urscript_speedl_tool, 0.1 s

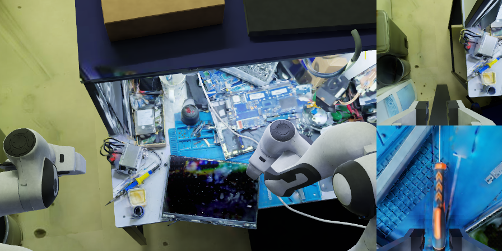R 263 1522 421, 0 100 -1, -65 0 -76, 25. L -371 1245 300, -3 100 0, 100 3 7, 19. Camera 1548, 0 94 33, 100 0 0

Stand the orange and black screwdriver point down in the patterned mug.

speedl(in_tool([-0.001, 0.001, 0.008, 0.00, 0.00, 0.00]), a=5) # right
rq_move(174) # right
speedl(in_tool([0.000, 0.000, 0.000, 0.00, 0.00, 0.00]), a=5) # left
rq_move(189) # left
